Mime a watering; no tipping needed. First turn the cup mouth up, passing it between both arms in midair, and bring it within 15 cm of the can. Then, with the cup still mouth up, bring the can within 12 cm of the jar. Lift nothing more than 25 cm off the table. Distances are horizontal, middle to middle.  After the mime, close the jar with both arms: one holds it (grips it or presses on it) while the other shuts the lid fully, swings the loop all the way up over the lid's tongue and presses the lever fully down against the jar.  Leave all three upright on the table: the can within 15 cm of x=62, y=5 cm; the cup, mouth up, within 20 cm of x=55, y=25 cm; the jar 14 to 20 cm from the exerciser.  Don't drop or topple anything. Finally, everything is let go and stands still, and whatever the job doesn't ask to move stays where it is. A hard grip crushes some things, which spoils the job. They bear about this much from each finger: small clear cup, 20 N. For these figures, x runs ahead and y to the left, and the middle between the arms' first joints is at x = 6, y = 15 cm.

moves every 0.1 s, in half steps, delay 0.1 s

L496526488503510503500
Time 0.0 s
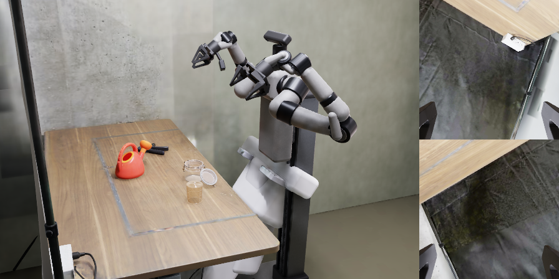C519 R484590765424559471503459409089e555623830 L528592648425561472559539429089e624625642

L493552474504518508500
L489586455509522510500
L486604452510526512500
L483614453514524509500
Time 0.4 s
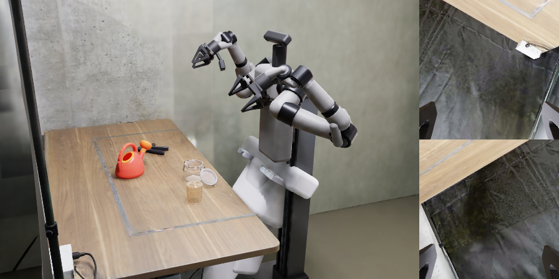C519 R484590765424559471503459409089e555623830 L524607641418556490542547422089e626634648

L483610460514520507500
L477608464514514503500
L473604464515508499500
L465604474517500494500
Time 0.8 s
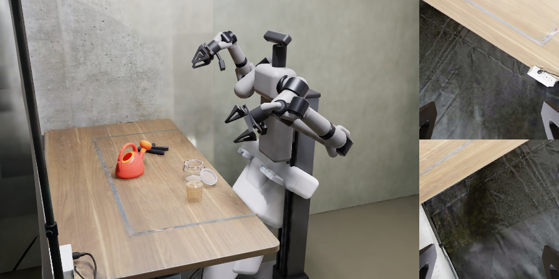C519 R484590765424559471503459409089e555623830 L519631635417556507532557424089e624644653

L461604479517494487500e478526502
L457596489518484479500
L456588492518476475500
L461578501516472469500
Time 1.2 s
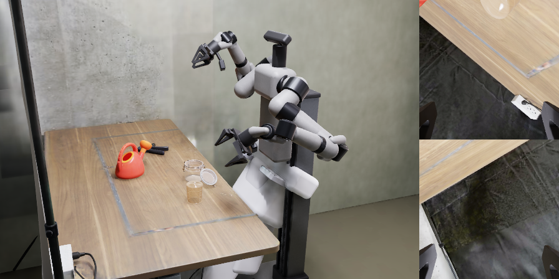C519 R484590765424559471503459409089e555623830 L510651633424564509546563437089e621647653

L465570513514474467500
L468556516512472468500
L468546518510472467500
L468534518507472469500
